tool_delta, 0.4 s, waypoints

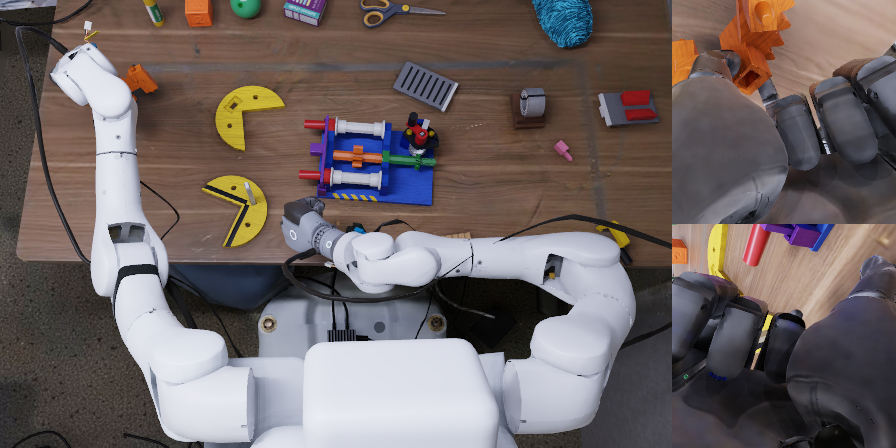R -40 1216 385, 27 71 65, 92 1 -38, 72, tips -66 -128 232, -65 -212 231, -25 -142 130, -7 -151 124, 12 -154 121. L -457 1154 649, 23 97 -9, -88 25 40, 19, tips -51 151 225, -52 180 226, -20 146 129, -1 148 123, 18 153 118. Camera 1279, 0 96 29, 100 0 0

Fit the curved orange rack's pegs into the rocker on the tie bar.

R504505502500500500503t500500500i500501500 L514453488498504534481
